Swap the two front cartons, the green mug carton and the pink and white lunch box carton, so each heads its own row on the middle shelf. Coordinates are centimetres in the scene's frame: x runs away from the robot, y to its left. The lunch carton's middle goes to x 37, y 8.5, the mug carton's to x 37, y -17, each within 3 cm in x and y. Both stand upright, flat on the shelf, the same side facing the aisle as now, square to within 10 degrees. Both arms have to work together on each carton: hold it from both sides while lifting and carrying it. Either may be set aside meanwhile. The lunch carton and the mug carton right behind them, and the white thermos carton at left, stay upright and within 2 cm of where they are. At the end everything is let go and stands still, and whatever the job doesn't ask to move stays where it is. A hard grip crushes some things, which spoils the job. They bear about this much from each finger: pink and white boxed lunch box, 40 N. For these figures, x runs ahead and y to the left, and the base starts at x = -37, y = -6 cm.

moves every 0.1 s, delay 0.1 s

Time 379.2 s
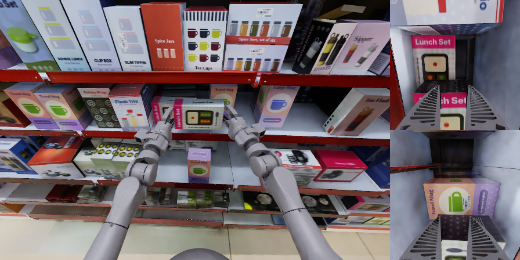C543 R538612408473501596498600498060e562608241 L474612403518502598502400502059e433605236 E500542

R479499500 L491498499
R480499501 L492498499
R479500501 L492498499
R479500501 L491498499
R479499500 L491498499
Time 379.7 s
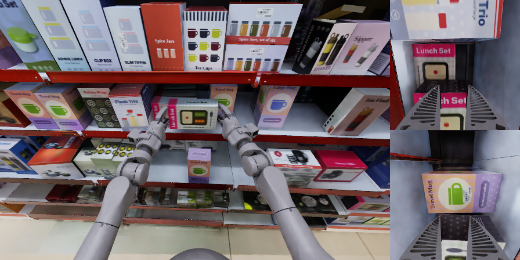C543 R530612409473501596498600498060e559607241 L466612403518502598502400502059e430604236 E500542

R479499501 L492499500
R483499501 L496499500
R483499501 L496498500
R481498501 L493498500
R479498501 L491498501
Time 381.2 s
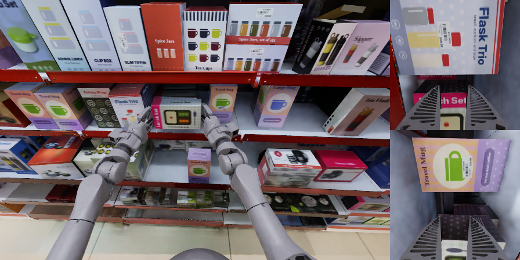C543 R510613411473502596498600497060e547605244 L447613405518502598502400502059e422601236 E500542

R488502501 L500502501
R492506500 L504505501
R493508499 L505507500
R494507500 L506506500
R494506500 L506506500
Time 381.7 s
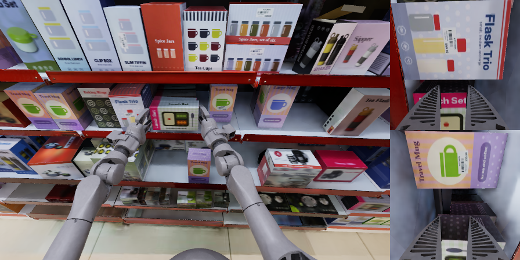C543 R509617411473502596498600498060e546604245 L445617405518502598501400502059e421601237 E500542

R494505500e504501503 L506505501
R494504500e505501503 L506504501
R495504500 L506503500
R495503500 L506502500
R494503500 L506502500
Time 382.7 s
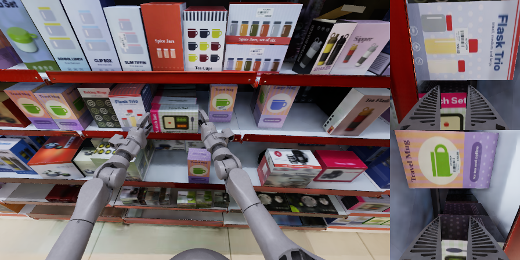C543 R509621411473502596498600498060e547604246 L445622405518502598501400502059e421601238 E500542

R494501500 L506499500
R494500500 L506499500
R494500499 L506500500
R494500500 L506500501
R494501500 L506500501
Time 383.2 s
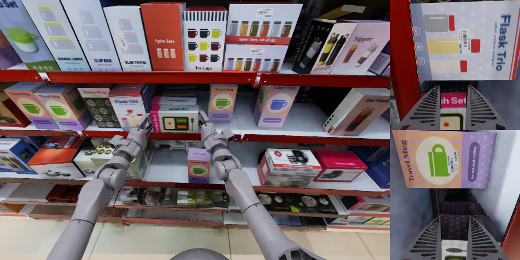C543 R509623411473502596498600498060e547604247 L445623405518502598501400502059e421601238 E500542

R494500500 L506499500
R494501499 L506500500
R494502499 L506500500
R494503499 L506501500
R494503499 L506502500
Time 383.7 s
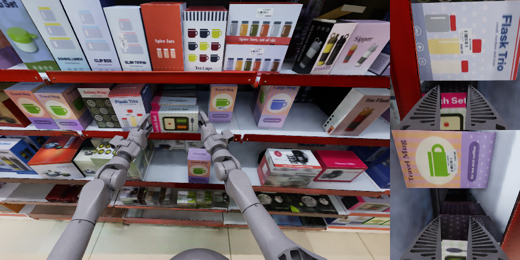C543 R509623411473501596498600499060e547604247 L445624406518501598501400501059e421601238 E500542

R494503499 L506501500
R494503499 L506501500
R494502499 L506501500
R494502499 L506501500
R494502499 L506501500
R494502499 L506501499
R494502499 L506501499
R494502499 L506501499
R494502499 L506501499
R494502499 L506501499
R494502499 L506501499
R494502499 L505501499
R494502498 L505501499
R500502499 L501501500
R506502500 L497501501
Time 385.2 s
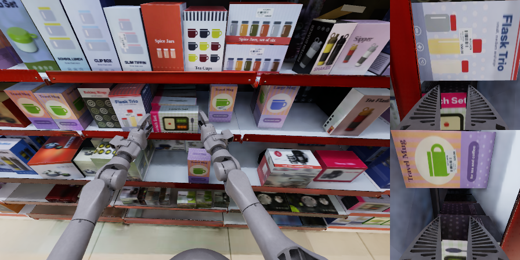C543 R509623412473501596498600499060e547604247 L445624406519501598501400501059e421601238 E500542

R509502501 L495501501
R508501495 L495500495
R505500488 L495499489
R503502484 L495499485
R502503484 L495500485
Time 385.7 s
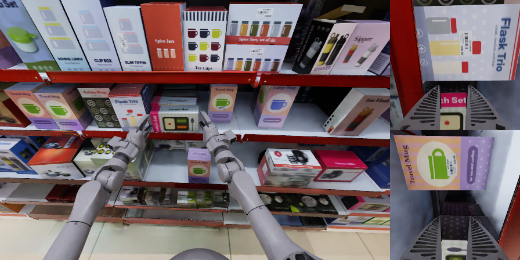C543 R511623408472501596498600498060e549605244 L444624403520501598501400501059e420600236 E500542

R501502484 L495501485
R501502486 L496501486
R503502486 L498501489
R505503485 L499500492
R505503484 L499500493
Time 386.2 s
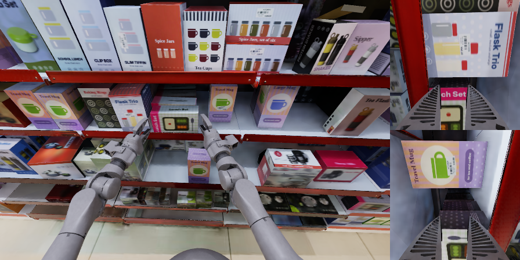C543 R511623402472501596497600498060e550606237 L443625397520502598502400501059e419600231 E500542

R505503484 L499500494
R505503485 L498501494
R505503485 L497500494
R505502485 L497500493
R504502487 L497500495
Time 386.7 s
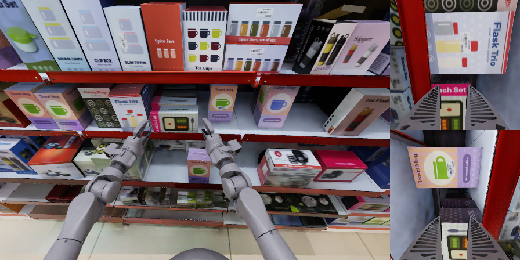C543 R513624395472501596497600498060e552607230 L444625394521502598501400501059e419600228 E500542

R506505489 L498504496500500500500
R508508490499500499500 L500506496
R510509490 L502509495498500500500e504502496
R507506492 L502507496
R508508495499500500500e499499495 L502507498
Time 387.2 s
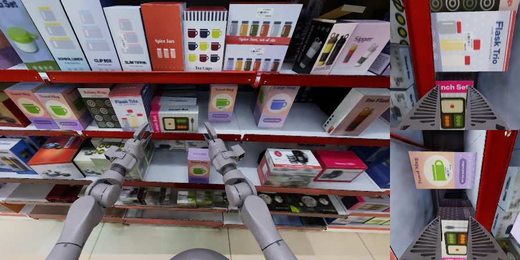C543 R516627390472502596498600497060e554607225 L445627392521503598501400502059e420600226 E500542

R510510498 L503510498499500500500
R509512498498500500500 L504513499498501499500
R509513497 L503512499
R510514497498500499500 L503510500498500500500
R510514498498500499500 L504510500
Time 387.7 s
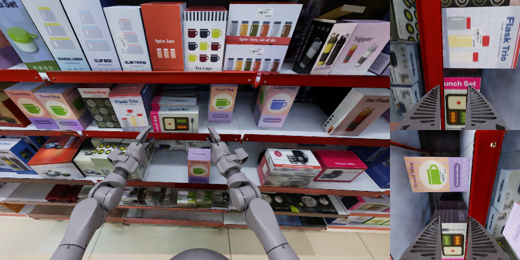C543 R520631389472504596498600495060e555607224 L448633391522505597501400505059e421601226 E500542

R511514498498500500500 L503510500499500500500
R511514498498500500500 L501511500499500500500
R511514498498500500500 L502511500498501500500
R510513498 L504511500
R509511498498501500500 L502509500
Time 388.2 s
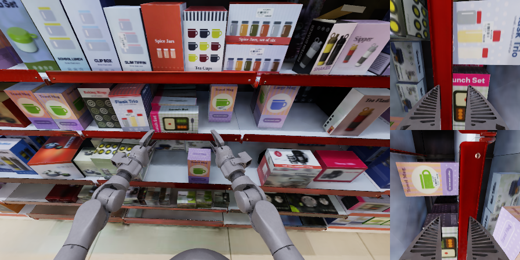C543 R524638388471507596498600492060e557607225 L450639390524508597501400508059e421601227 E500542

R509511499 L502509500499500500500
R510512499498500500500 L503510501498501500500
R510514499 L504511501
R510513500498500499500 L504512500498501500500
R510512500 L504512500
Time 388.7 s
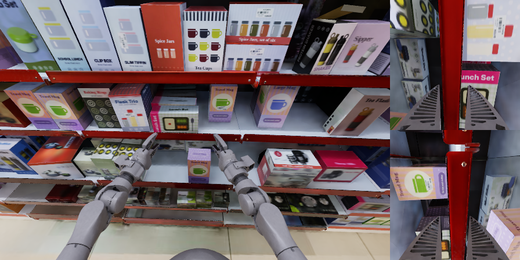C543 R528644387472511595498599488060e559607225 L453645390526511596501401511059e422601229 E500542

R511511500498500500500 L504512500498500500500
R511511500 L504511500498500500500
R510511501498500500500 L503511501498500500500
R507508501 L501508501
R506509501 L501509501499500500500
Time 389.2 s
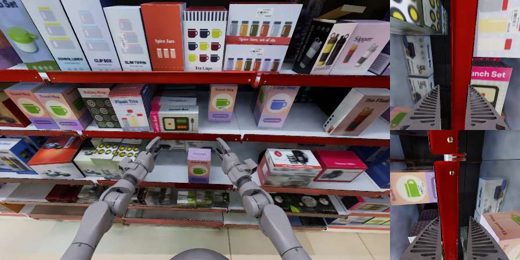C543 R532650386471514595497599485060e561608226 L456650389527514595501401514059e422602231 E500542

R507511501499501500500 L503511500498501500500
R508512501498501500500e497500504 L504513500
R507512501 L504513501498501500500
R504513500498500499500 L504513501
R505513500498500499500 L505512501498501499500e506503505
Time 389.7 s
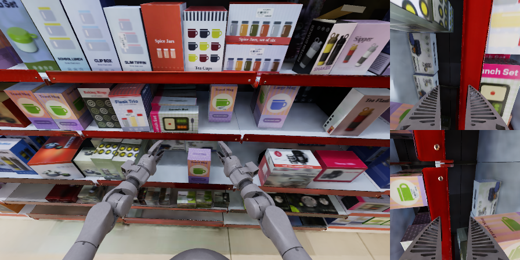C543 R535656386472516595497598482060e561608227 L459657389529517594501402518059e423602233 E500542

R507513501498500499500 L505513500
R507513501 L505512501498500500500
R506507502499500500500 L503508501
R504508501 L502508501499500500500
R504511501498500500500 L502512501498500500500
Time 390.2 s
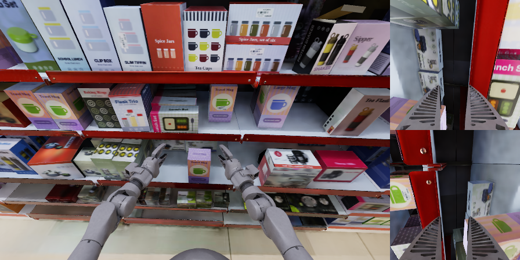C543 R537662385472519594497598479060e561608229 L462663388530520593501402521059e425603235 E500542

R503513501 L503513502
R503512501498500500500 L504513501498501500500
R503512501 L504512501
R504513501498500500500 L504512501498501500500
R504513501 L504513502
